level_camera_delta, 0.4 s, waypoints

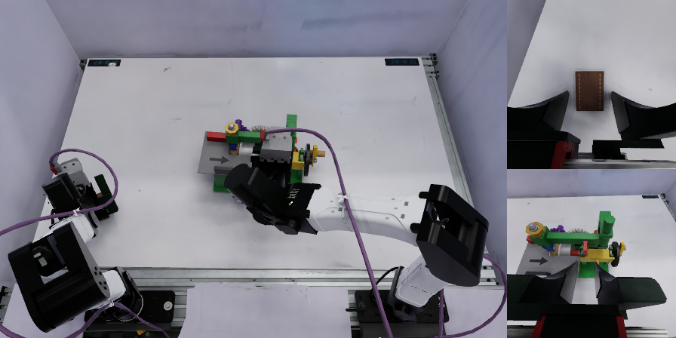R 26 764 448, 9 29 95, 100 1 -10, 31. L -443 934 408, -29 71 65, 91 0 41, 82. Camera 955, -2 88 48, 100 2 0

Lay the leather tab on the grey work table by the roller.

R500500500500500500499 L501502498500499499459
